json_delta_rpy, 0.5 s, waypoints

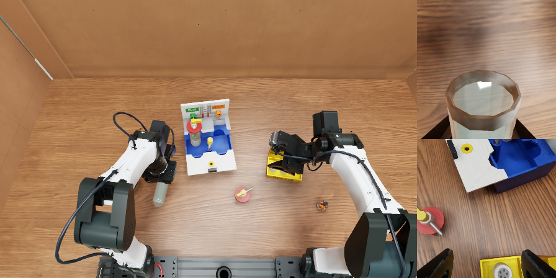R 313 -148 164, 21 63 -75, 96 -27 4, 56. L 268 208 70, -8 -3 -100, -14 -99 4, 38. Camera -18 47 923, 46 1 -89, 1 -100 -1

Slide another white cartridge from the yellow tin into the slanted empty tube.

{"right": {"position": {"x": 0.4, "y": -52.9, "z": -59.5}, "rotation": {"roll": -13.9, "pitch": 6.9, "yaw": -19.2}, "grip": 0.49}, "left": {"position": {"x": 3.7, "y": -63.7, "z": 52.7}, "rotation": {"roll": -13.7, "pitch": -11.7, "yaw": -17.7}, "grip": 0.29}}
